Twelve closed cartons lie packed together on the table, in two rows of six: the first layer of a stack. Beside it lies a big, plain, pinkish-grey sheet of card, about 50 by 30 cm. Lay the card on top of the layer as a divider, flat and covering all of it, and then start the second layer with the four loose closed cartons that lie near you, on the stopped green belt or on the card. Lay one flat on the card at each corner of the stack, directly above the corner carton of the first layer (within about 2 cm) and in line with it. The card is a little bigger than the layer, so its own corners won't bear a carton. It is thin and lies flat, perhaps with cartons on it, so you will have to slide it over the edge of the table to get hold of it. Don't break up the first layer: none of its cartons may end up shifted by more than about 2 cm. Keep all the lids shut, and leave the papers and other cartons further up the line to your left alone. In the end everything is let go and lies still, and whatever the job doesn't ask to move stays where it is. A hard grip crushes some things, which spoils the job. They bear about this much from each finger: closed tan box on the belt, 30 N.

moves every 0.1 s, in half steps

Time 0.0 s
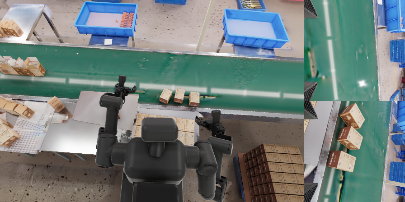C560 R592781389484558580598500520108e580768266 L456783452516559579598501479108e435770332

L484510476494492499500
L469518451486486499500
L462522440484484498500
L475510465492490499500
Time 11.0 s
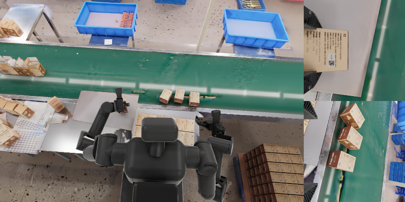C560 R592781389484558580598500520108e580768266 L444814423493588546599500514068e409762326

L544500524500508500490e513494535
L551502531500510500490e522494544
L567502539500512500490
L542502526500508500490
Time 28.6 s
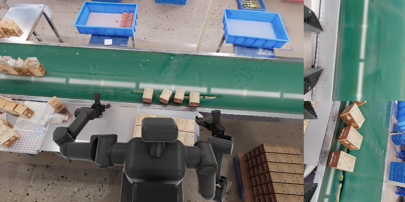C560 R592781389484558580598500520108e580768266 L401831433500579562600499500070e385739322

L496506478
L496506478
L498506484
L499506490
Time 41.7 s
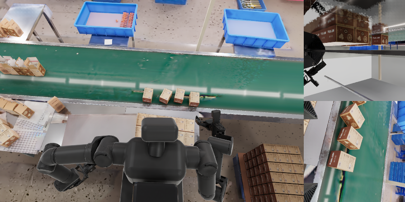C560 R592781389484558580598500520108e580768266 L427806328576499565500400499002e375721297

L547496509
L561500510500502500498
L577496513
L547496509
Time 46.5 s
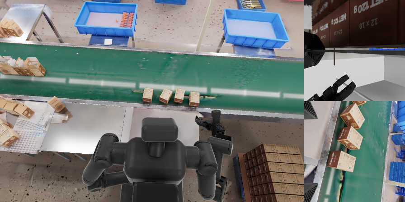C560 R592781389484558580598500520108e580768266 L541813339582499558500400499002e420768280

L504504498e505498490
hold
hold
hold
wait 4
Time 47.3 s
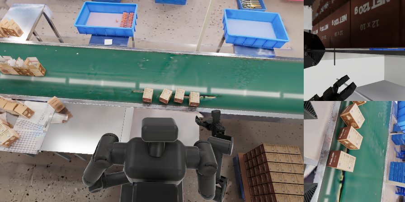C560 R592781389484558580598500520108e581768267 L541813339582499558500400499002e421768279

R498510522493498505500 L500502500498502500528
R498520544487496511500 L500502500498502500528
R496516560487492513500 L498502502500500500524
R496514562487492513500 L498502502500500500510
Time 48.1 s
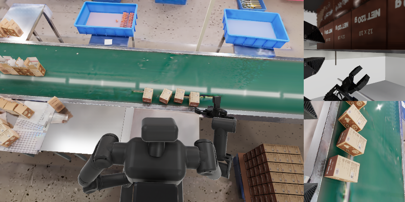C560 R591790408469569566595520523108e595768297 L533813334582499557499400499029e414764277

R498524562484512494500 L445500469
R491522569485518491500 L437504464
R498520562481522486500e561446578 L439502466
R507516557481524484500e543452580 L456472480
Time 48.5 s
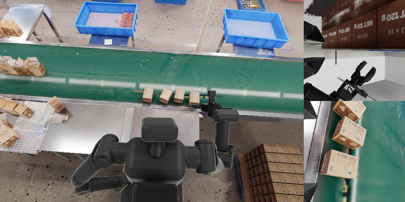C560 R590795417477574563597517515108e599764307 L522813328582499557499400499029e407759276

R505512555481524484500e522462584 L471444493e457460486
R505510553483522486500e502470581 L480428500e459460488
R503512557485522487500e482478585 L480432504
R496514558487518487500 L479432508
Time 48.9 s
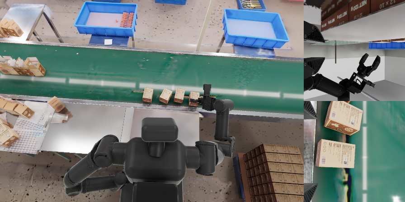C560 R592799428497583555600506497108e599759323 L517800328582499557500400499029e398751275

R489518555487516489500 L486446519500500502500
R487518555487516489500 L492462525501502506500
R489508535492510495500 L496472546503504510500
R489498515e515484509 L498478564505504515500
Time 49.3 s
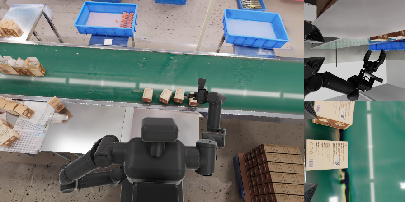C560 R590801436506587550599501488108e591757335 L515793335583505556506400499029e392747279

Re535484491 L500482558505502511500
R510504497 L503486557505504511500
L504490565503506514500
L502484579505504515500
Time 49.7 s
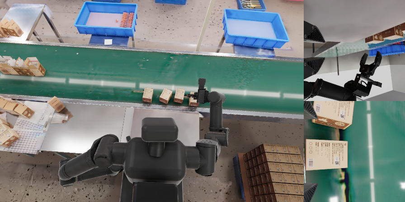C560 R591802436506587549599500488108e595755334 L515792347584512554516401497029e390748286

Re533484491 L501486552505502509500
Re539480490 L503488551505504511500
R511504495 L504494561503506514500
L504484579507504515500e505514535
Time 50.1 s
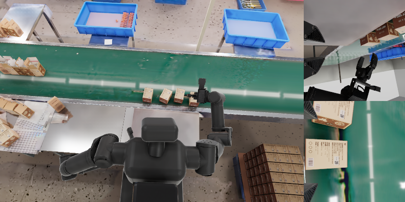C560 R591801436506587549599500488108e599753333 L516791359584519552525403495029e390749292

L503488553505502509500e506510519
Re535478491 L505490553503502508500
Re539474492 L506498561503504514500
R510504497 L506490581507504515500
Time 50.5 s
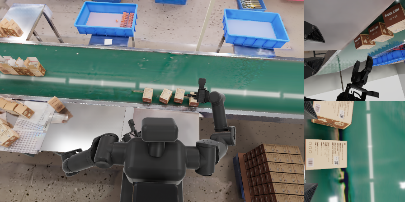C560 R591801436507587550599500487108e603750332 L517790370583525550533406492030e391752298

L505494555505504511500
L505496555506504517540
L508504561505508527540
Re525482494 L507494557506506519540
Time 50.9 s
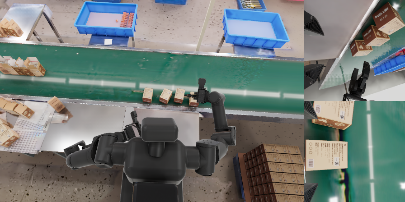C560 R590802436506587549599501488108e603750332 L518790381581535548545412488062e394754308

Re524482496 L506494561508506521540
R504500498 L510506563507508531530
L509494553506506521519
L511496551506508519508
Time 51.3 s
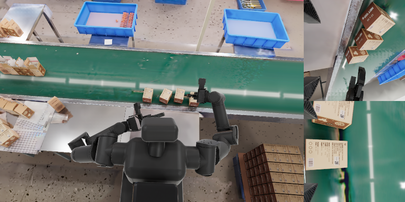C560 R591802436506587549599500488108e605748332 L520791392576547545559421482097e398756319

L510510559505510529500e540514564
L509500551506506521500e534512547
Re512490497 L511498553506504521500
Re512490497 L510512559507508531500
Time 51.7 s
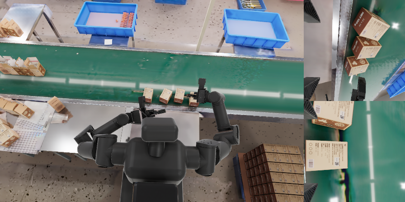C560 R591802436506587549599500487108e606747332 L521794402568559543572434477098e405758329

L511500549506508519500
L511500551506506521500
L510514559505508531500
L514500548506508521500
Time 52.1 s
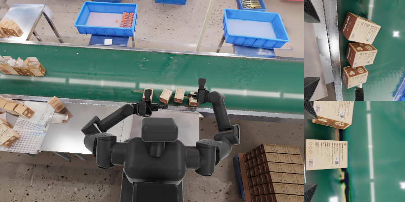C560 R591801436506587549599500487108e607747332 L523795412560568543580448470098e414756343

L509502551506506521500
L510514559505508531500
L514504548504506520500
L511502549506506521500
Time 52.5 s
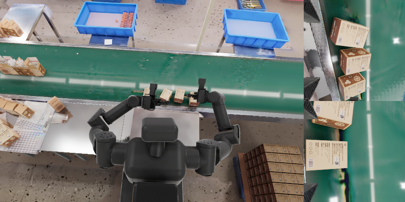C560 R591802436506587549599500487108e607747332 L525797422550575543586463465098e423752354

L509514557505510531500
L512502547504508522500
L508500547506506521500e551474537
L504512547506506525500e555472535
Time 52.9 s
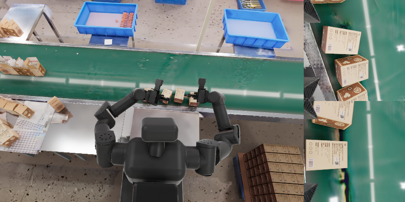C560 R591801436506587549599500487108e607746332 L526799432538582543589480459098e433746362

Re508492499 L512506545504506522500
Re508492499 L503502528503502512500
L502502524503502510500
L502508522501504512500
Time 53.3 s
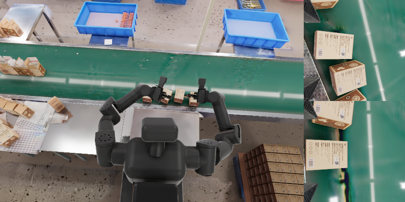C560 R591801436506587549599500487108e608746332 L527800438531584544590489457098e440741367

L506502523501504512500
L502502520503502510500
L502502516503502508500
L503504512501502506500e513474513
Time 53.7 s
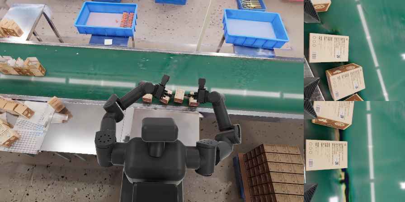C560 R591802436506587549599500487108e608746332 L528800442527585545589496455098e446737370

L503502512499502506500e513472515
L498502516501502508500
L501502512501502506500
L499502506
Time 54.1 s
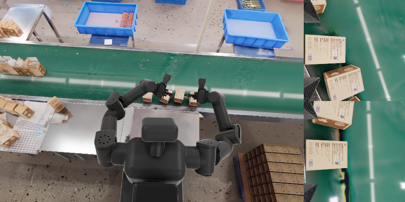C560 R591802436506587549599500487108e608746332 L529800444524586545589499454098e448733372

hold
hold
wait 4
R503522512 L505522509
R508542525 L510544519
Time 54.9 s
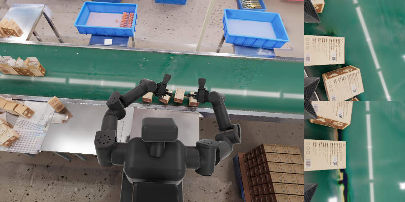C560 R591804438506586550599500488108e607746332 L529803446524586545589499454098e451733372

R507556527 L512556523
R505554527 L512556523
R504562518500502498492 L506564519
R503570512500502498492 L503572512
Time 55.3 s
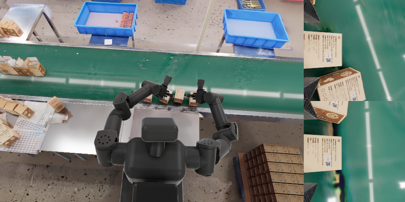C560 R593815443507586551599500487106e605746335 L532815450524586545589499454098e458733371

R498560502498500500489 L499556506
R498546496496500500493 L498538500e512486505
R502534498 L494526501504502502500
R500522498 L490516503504502504500
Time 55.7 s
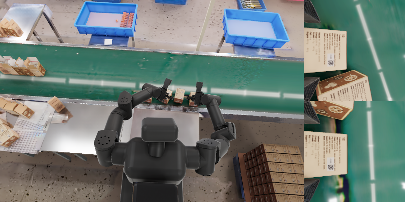C560 R593823443507587550599500487097e603748336 L532822450524586546589500454098e461732371

R500508498 L496508500
hold
hold
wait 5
R500502500500500500492 L502500498500500500492
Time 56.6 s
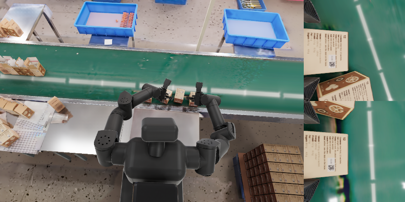C560 R592823443507587550599500487097e602748336 L531823450524586546589500454097e461732371

R500502500500500500492 L502500498500500500492
R500500500500500500484 L500500500500500500484
R500500500500500500484 L500500500500500500484
R500500500500500500484 L500500500500500500484
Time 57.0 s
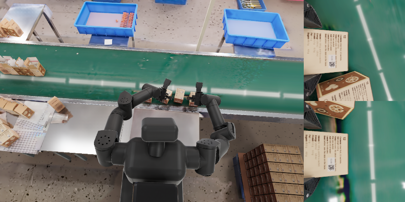C560 R593823443507587549599499487080e602748336 L531823450524586546589500454081e461732371

R500500500500500500484 L502500500500500500484
R500500500500500500484 L500500500500500500484
R500500500500500500484 L500500500500500500484
R500500498500500500484 L498500500500500500484
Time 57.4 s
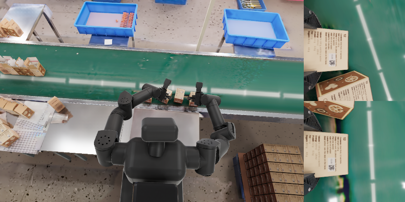C560 R593823443507587550599500487070e602748336 L532823450524586546589500454068e461732371

R500502498500500500484 L498502500500500500484
R500502498500500500492 L498502500500500500484
R500502498500500500492 L500502498500500500492
R500502498500500500492 L500502498500500500492
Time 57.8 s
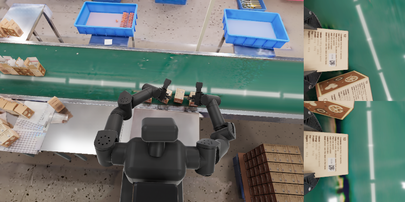C560 R593823443507586550599500487069e602748336 L532823450524586546589500454067e461732371

L498502498500500500492
hold
hold
hold
R500482498 L498482500
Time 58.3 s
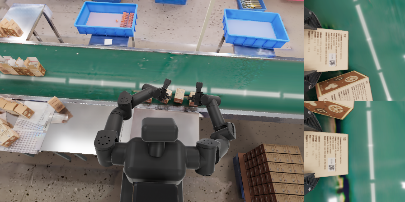C560 R592823443507587550599499487069e603748336 L531823450524586546589500454068e460732371

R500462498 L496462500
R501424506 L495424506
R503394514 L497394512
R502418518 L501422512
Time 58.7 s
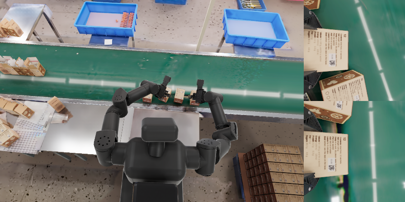C560 R592812442507587548599499487069e604746336 L529811449523586545589500454069e455728373

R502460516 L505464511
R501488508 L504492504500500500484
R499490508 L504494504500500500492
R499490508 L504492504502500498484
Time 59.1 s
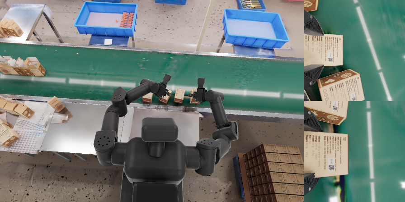C560 R592810442507587549599499487069e605745336 L530809450524586545589500454057e454727374

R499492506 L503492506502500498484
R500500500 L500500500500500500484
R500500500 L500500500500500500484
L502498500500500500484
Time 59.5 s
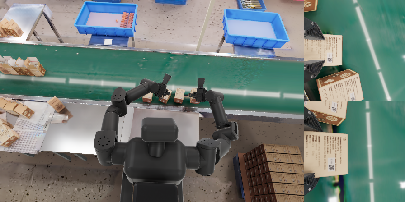C560 R592809443507587550599500487069e605745336 L530809450524586545589500454040e454727374

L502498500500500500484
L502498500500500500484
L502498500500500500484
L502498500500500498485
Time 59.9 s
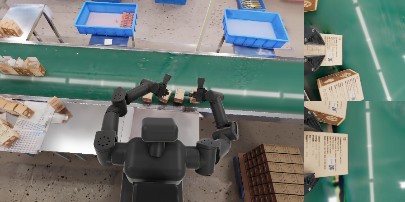C560 R592809443507587550599500487069e605745336 L530809450524586545589500454018e454727374

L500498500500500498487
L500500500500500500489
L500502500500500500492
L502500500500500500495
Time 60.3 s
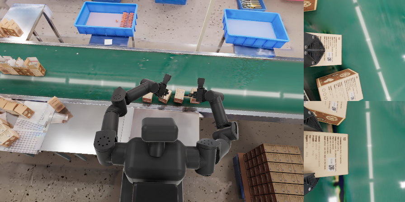C560 R592809443507587550599500487069e605745336 L530808450524586545589499454000e454727374

L500500500
hold
L500500500500500500540
L500500500500500500540
L500500500500500500540
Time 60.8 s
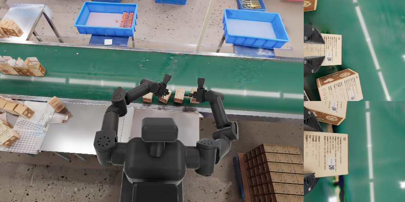C560 R592809443507587550599500487069e605745336 L530808450524586545589499454031e454727374

L500500500500500500540
L500500500500500500540
L500500500500500500540
L500500500500500500535
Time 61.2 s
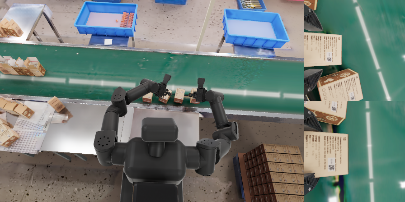C560 R592809443507587550599500487069e605745336 L530808450524586545589499454079e454727374

L500500500500500500522
L500500500500500500511
hold
hold
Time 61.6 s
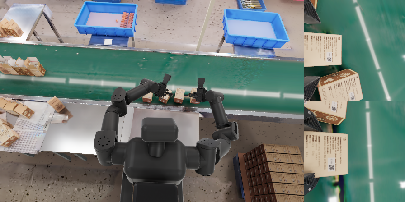C560 R592809443507587550599500487069e605745336 L530808450524586545589499454096e453728374

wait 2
L502518502511500495500
L503536506519500492500
L500566496511502495500
L505574494
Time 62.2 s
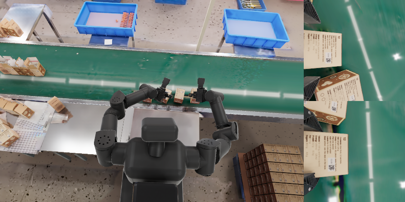C560 R592809443507586550599500487069e605745336 L531814451528581552589500454096e450733372

L500558500
L498542498
L498520500500500502492
L500508500500500502492
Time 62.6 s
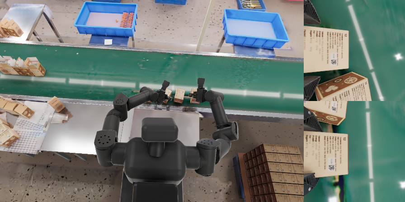C560 R592809443507586550599500487069e605745336 L531823451527581552589500454093e454736370

L500500500500500500483
L500500500500500500483
L500500500500500500483
L500498502500500500483
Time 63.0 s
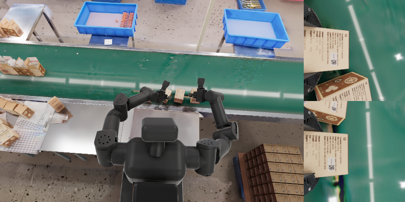C560 R592809443507586550599500487069e605745336 L531823451527581552589500454075e454736370

L500500502500500500483
L500500500500500500483
L500500500500500500483
L500500500500500500483
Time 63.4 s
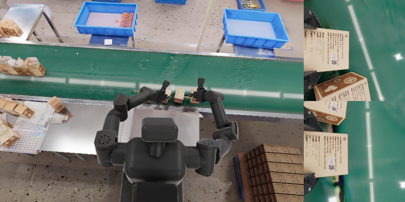C560 R592809443507586550599500487069e605745336 L531823451527581552589500454068e455736370

L500500500500500500492
L500500500500500500492
L500500500500500500492
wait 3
L500486500
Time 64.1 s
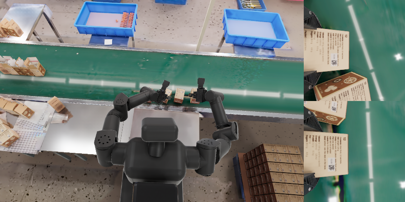C560 R592809443507586550599500487069e605745336 L531823451527581552589500454068e454735370

L500470500
L502454502
L504444504
L504440504
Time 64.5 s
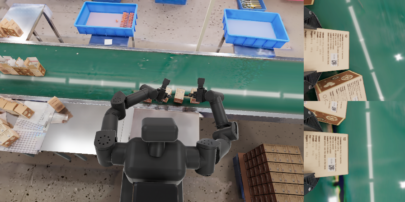C560 R592809443507586550599500487069e605745336 L530815450527581552589500454068e451733372

L504436504
L504458504
L504480504
L500496500
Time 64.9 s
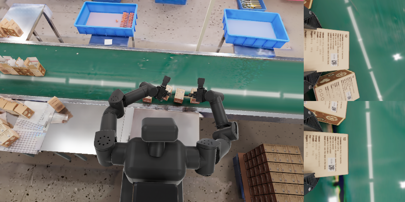C560 R592809443507586550599500487069e605745336 L531809451527581552589500453068e449731373

hold
hold
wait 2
R491476465 L479474468500496500490
R483452430 L458448434500492500490
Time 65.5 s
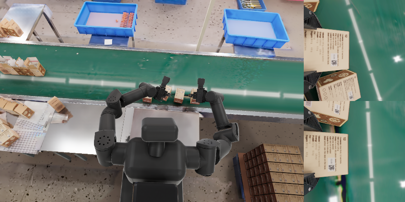C560 R591806438507586550599499486069e606746333 L527805447525581553590501456068e444731372

R478442414 L452436417500492498490
R478446412 L458436414500492498490
R481460422 L463454424500492498490
R485472430 L468470433500494498490e445526471
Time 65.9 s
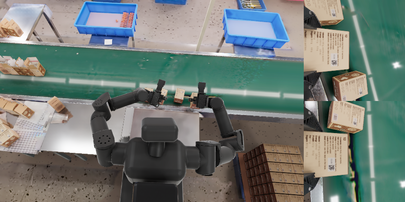C560 R587796424507586550599500487069e611749323 L519795433522581555592501462068e428733369

R484478434 L466480436500494498490e451526469
R490488459 L480488458
R490496457 L478496458500496498490
R487496443 L469498447500494500490
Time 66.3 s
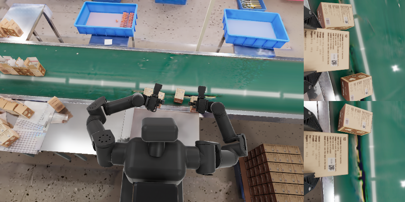C560 R585792412507586550599500487069e615749314 L512792422520580556594500466068e420737363

R481498430e533480447 L462502432498494500490
R488502453e533472465 L478502456
R491506451 L478504456498498500490
R484508438 L469504447500494500490
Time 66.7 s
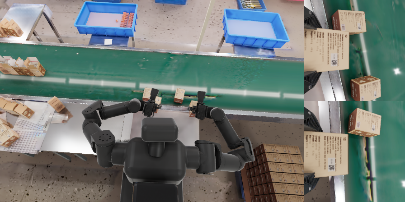C560 R582792402507586550599500486068e620745305 L506792412518581556595500470068e413740358

R481510428 L462508434500494500490
R489508451e523472468 L476508456
R490508453e527464468 L476506456498498500490
R490506441 L467504447500494500490e464496474
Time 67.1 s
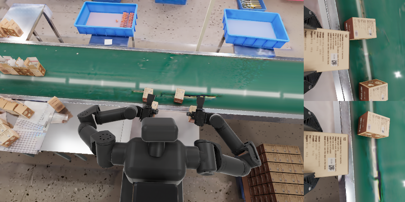C560 R579792392507586550599500486068e624741297 L500793402516581557596500473068e407741352

R479510426 L462508434500494500490e459496466
R489508451 L476508454
R491508451e513472469 L476508454498496500490
R487506443e516468461 L467504447500494500490
